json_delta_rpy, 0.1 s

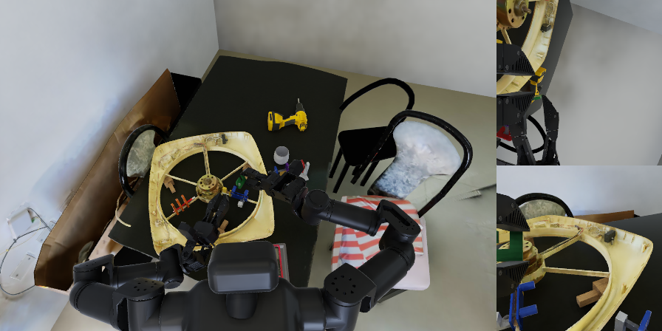R 522 -21 199, 57 67 -48, -34 -34 -88, 39. L 425 74 209, 92 -40 4, -38 -86 34, 22. Camera -105 -22 1185, 57 -1 -82, -4 -100 -2

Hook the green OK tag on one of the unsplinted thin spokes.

{"right": {"position": {"x": -1.0, "y": 5.3, "z": 1.6}, "rotation": {"roll": 0.9, "pitch": -0.3, "yaw": -0.4}, "grip": 0.00}, "left": {"grip": 0.19}}
